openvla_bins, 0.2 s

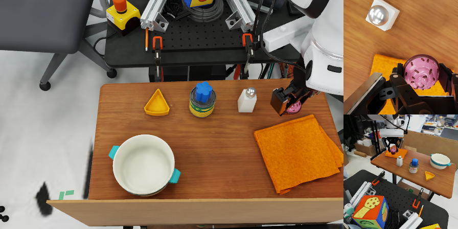R 272 -21 646, 1 47 88, 88 -42 22, 52. Camera 645, -2 -46 -89

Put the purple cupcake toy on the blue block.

128 128 128 127 129 128 33
